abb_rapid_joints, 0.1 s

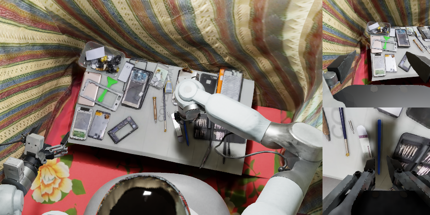R joints -7 57 -52 92 144 -40 79, 368 -98 45, -11 -2 -99, 18 -98 0, 22. L joints 121 -66 -70 -135 -34 26 24, 299 338 247, 78 -20 -59, -25 -97 1, 92. Camera 116 -24 1369, 23 2 -97, 3 -100 -1
T_ROB_R: MoveAbsJ [-7.1,57.5,-52.1,92.2,144.4,-40.2,79.4], vmax, fine, tool0;
T_ROB_R: g_MoveTo 21.5;
T_ROB_L: MoveAbsJ [121.4,-65.7,-70.4,-135.0,-33.8,26.2,23.7], vmax, fine, tool0;
T_ROB_L: g_MoveTo 92.2;

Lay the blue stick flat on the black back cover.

T_ROB_R: MoveAbsJ [-3.7,57.4,-57.9,91.7,144.4,-38.4,75.0], vmax, fine, tool0;
T_ROB_R: g_MoveTo 21.1;
